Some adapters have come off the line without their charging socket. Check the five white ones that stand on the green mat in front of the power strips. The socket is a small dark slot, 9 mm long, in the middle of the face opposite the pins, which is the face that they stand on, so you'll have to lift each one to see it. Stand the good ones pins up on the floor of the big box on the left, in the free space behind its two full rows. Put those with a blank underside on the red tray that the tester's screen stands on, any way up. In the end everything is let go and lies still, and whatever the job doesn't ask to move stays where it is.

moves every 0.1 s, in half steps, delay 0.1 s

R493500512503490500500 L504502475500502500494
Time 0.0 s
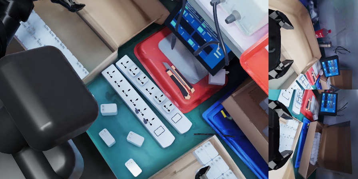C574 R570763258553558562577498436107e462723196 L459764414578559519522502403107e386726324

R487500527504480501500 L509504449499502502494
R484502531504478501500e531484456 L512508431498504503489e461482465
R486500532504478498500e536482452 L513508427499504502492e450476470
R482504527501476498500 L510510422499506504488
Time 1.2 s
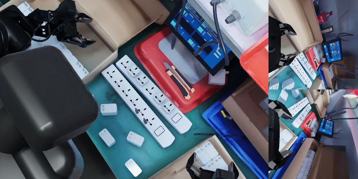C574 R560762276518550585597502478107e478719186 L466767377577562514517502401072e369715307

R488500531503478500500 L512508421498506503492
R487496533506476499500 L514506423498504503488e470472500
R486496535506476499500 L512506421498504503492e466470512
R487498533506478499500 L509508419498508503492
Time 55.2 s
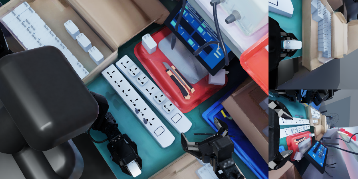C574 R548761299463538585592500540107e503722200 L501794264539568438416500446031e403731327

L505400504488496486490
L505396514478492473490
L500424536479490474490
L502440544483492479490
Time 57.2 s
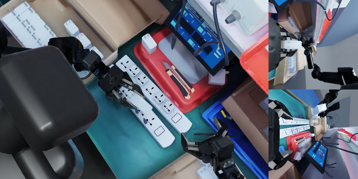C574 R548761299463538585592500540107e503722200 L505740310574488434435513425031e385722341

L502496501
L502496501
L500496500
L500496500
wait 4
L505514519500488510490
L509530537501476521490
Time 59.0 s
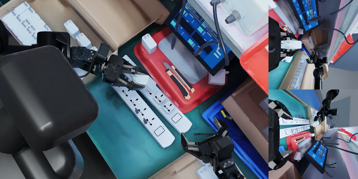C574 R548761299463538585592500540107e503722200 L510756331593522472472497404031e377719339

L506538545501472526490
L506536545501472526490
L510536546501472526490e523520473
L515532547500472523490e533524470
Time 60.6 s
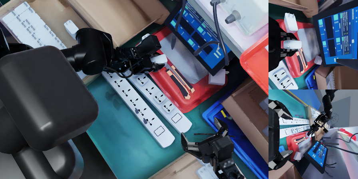C574 R548761299463538585592500540107e503722200 L524786359569568524533499406031e407731331

L500502497500500500509e499498512
hold
L498504499
L498504499
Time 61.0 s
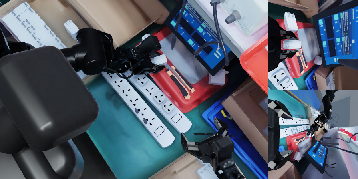C574 R548761299463538585592500540107e503722200 L524786359569568524533500406041e407730332

hold
L497462498
L494424495
L484414491500500497523
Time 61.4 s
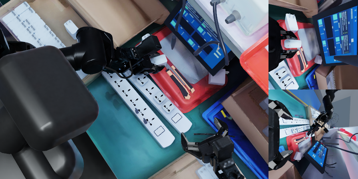C574 R548761299463538585592500540107e503722200 L524782358569569524533500405041e406730332

L469432481501500498523
L458446476500500500540e463494499
L456448472498500499540e463494499
L471472488500500500535
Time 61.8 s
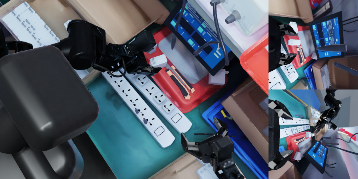C574 R548761299463538585592500540107e503722200 L518768354569568523532500405079e402730332

L489494494500500500518
L496502502502498501507
hold
hold
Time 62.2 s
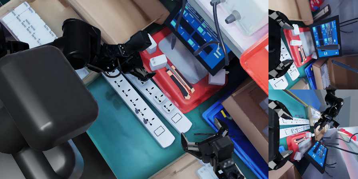C574 R548761299463538585592500540107e503722200 L516765353569568524533500406106e400729331

hold
hold
hold
hold
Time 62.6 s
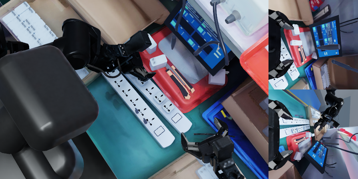C574 R548761299463538585592500540107e503722200 L515766353569568524533500406106e400729331

hold
hold
hold
hold
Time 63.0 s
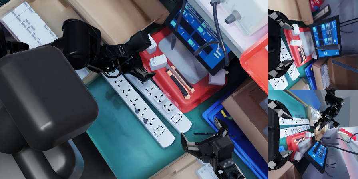C574 R548761299463538585592500540107e503722200 L515766353569568524533500406106e400730331

hold
hold
hold
hold
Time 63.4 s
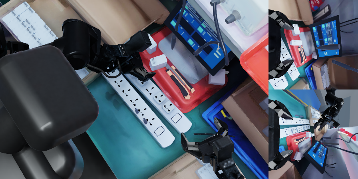C574 R548761299463538585592500540107e503722200 L515766353569568524533500406106e400730331

done
